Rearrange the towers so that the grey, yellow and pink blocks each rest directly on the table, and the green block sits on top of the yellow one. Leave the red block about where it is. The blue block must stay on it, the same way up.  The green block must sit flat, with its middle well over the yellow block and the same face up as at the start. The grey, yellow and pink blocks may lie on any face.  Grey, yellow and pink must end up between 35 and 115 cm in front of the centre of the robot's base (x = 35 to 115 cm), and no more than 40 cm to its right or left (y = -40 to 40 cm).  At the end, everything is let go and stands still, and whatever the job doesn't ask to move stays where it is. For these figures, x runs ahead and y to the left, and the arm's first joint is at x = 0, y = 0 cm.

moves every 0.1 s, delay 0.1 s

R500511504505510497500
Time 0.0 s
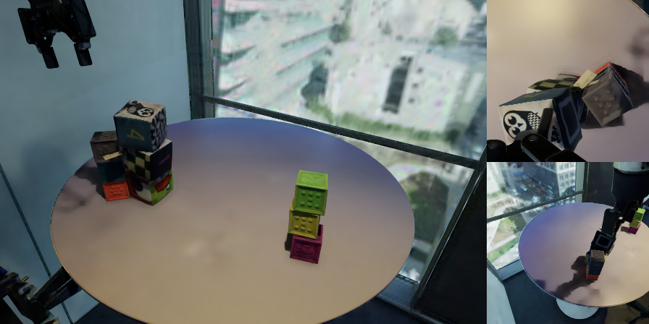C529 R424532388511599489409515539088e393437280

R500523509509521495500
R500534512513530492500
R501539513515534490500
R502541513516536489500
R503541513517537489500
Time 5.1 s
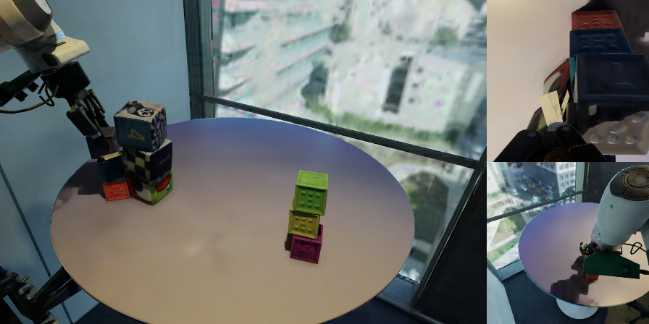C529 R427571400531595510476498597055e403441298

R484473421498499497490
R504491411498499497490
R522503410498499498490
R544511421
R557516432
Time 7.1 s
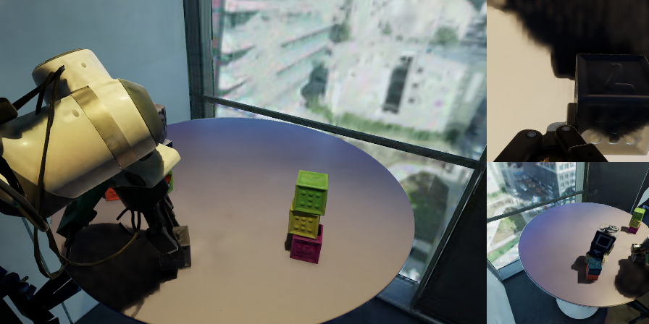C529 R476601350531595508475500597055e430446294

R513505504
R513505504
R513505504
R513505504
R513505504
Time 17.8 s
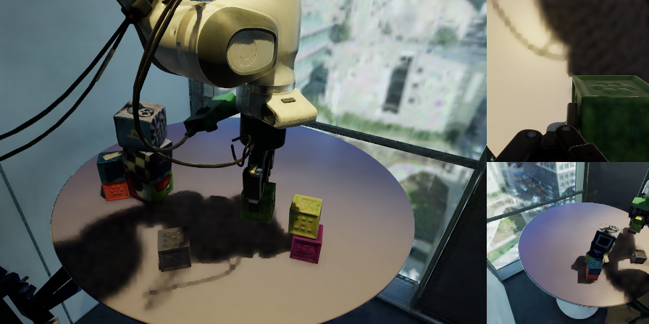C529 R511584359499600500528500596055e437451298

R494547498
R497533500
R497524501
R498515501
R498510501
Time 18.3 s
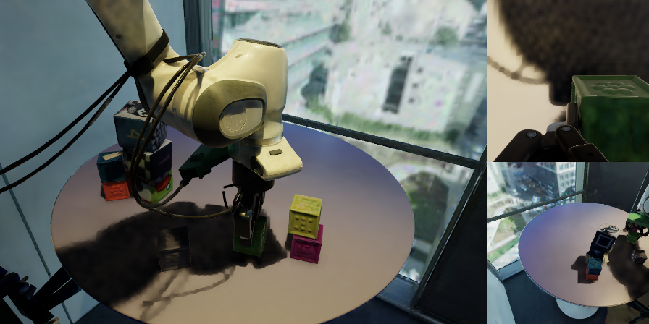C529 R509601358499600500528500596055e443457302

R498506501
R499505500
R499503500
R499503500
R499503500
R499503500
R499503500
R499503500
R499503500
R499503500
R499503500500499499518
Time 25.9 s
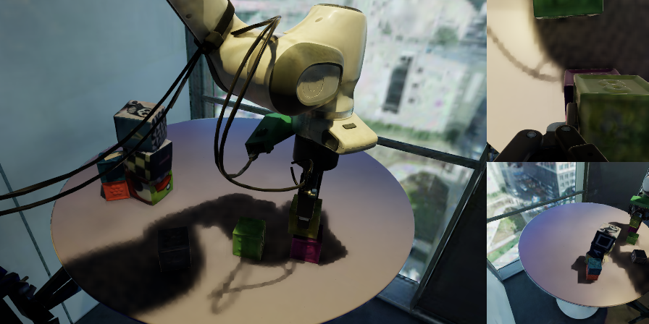C529 R535590358500600501532499595055e450463302

R500499501500500500460
R500499501500500500460
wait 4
R500488500
R500476500
R490470516500499500490
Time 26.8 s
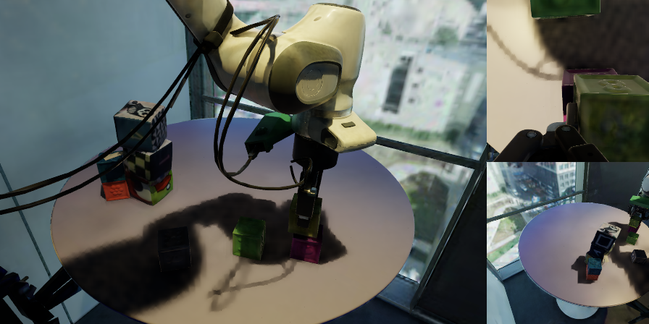C529 R535589359500600501532499595055e449463302

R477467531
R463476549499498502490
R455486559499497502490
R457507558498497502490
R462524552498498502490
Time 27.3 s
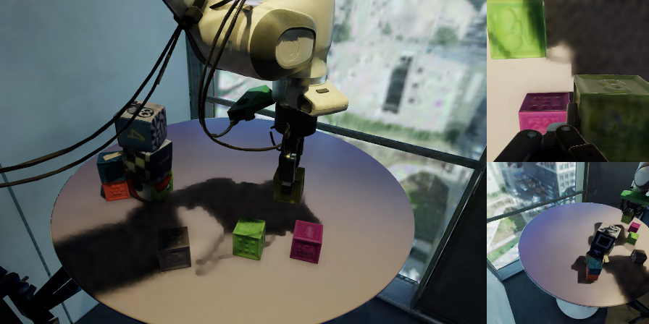C529 R526581376502600502530497595055e445461306

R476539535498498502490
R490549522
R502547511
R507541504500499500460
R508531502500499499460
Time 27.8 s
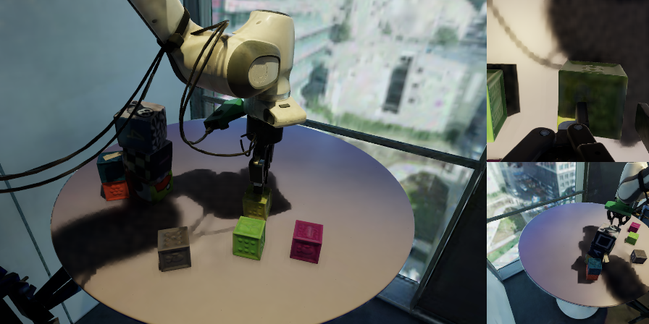C529 R516594388499600501528499596038e445466314

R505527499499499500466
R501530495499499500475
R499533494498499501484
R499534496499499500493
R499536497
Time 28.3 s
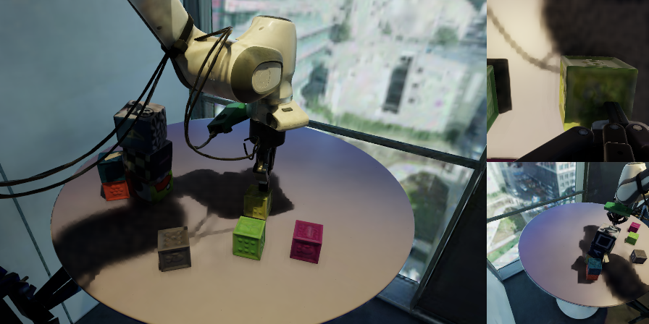C529 R517595389500600501528499596000e446468315

R499536497
R499536497
R499536497
R499536497
R499536497
R499536497
R499536497
R499536497
R499512497
R499488497
R497482496500502500540
R495478495499504501540
R492478493499503501540
R488481490499502502540
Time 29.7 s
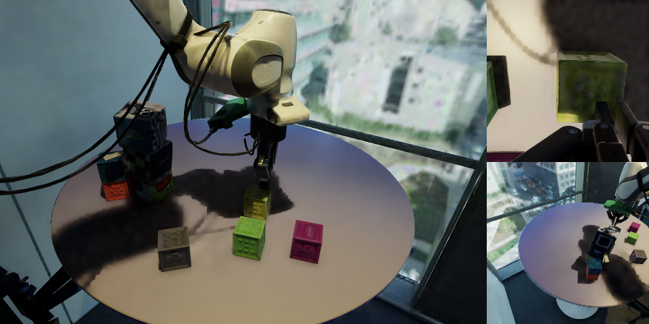C529 R518591390501600502530498596016e445467314

R487487489499501502540
R488492489498501502540
R489494490498500503540
R490496490498500503540
R491496491499500502533
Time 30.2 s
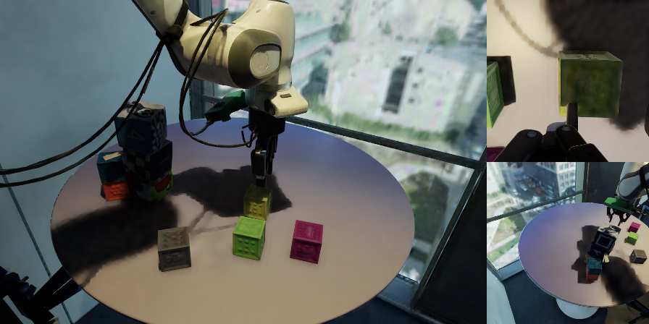C529 R517588389502600502531498595059e444464313

R491496491499500502525
R493496492499500502516
R495496494499500502507
R497497497
hold
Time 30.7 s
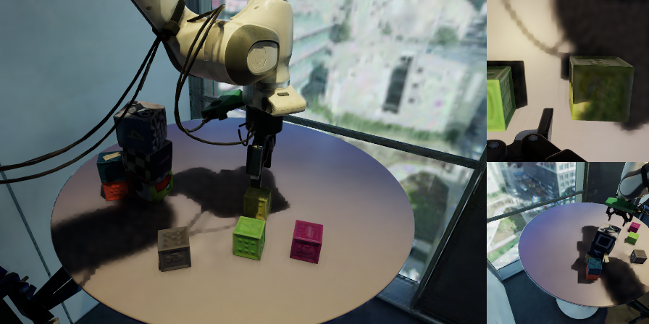C529 R515587387500600500531500595088e443463313

hold
R501502500
R501502501
R501501501
R501501502
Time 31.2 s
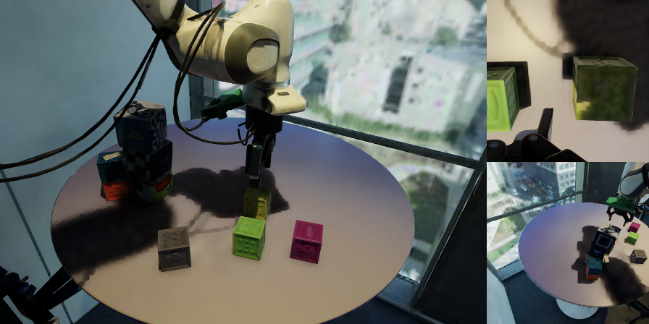C529 R515587386499600500531500595088e443463312

R501501502
R501501502
R501501502
R501501502
R501501501
R502501501
R502501501
R501501501
R501501502
R501501502
R504510504501501499500
R507519507
R508528507501502499500
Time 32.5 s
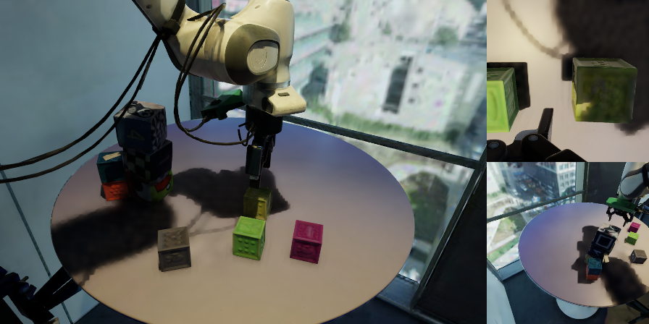C529 R514588387499600500531501595088e443463313

R509534508501502499500
R507535506501502498500
R506534503501502498500
R504526501501502497500
R502520498501502497500
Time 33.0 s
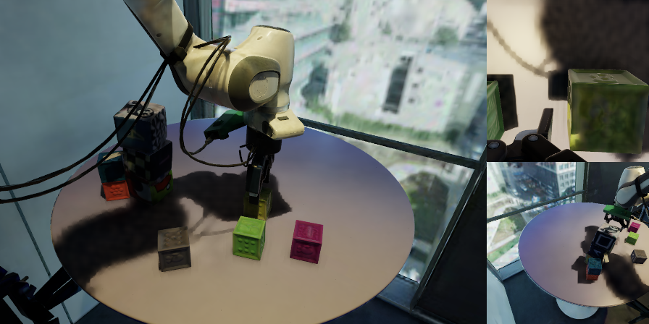C529 R515600388497600500531501595088e447469315

R503511499501502497500
R503504499501502497500
R503501499500502497500
R503499498500502497500
R503499498500502497460
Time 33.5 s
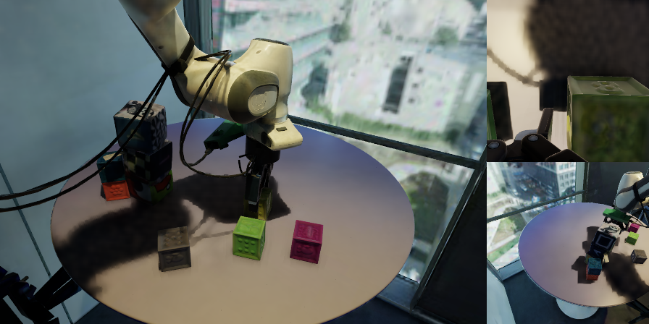C529 R514603388498600501531500595088e448471316

R503500498500502497460
R502500498500502497460
R500500498500501498460
R498499499499500499460
R498498499499500499460
